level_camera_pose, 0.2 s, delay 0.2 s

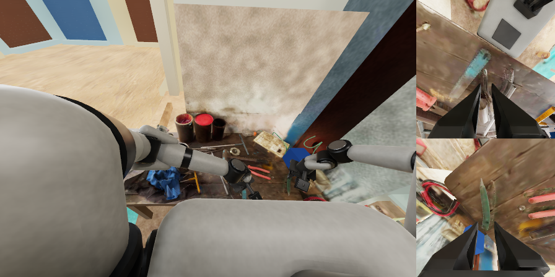R 440 574 282, 0 100 0, -86 0 52, 31. L 158 597 238, 0 100 0, -87 0 -49, 20. Base. Camera 614, 2 73 69, 100 -3 0
R610643321500600500414500552031 L540649310500600500413500451020 B500500500

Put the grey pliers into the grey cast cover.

R610644321500600500414500552032 L539650310500600500413500451019
